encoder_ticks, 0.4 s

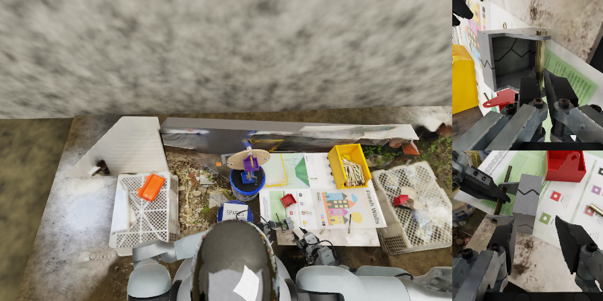R joints -48 -6 -65 125 45 25 31, 222 -306 82, 68 27 -68, 43 -90 7, 36. L joints 40 -70 46 -97 68 -2 27, 259 -244 28, 21 -79 -57, -14 55 -82, 8. Camera 59 8 1267, 44 1 -90, -1 -100 -2
1504,1982,1303,3465,2561,2332,2398,36,2506,1254,2576,946,2823,2020,2355,8

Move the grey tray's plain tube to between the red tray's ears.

1556,1899,1405,3489,2579,2122,2211,36,2506,1254,2576,946,2823,2020,2355,0
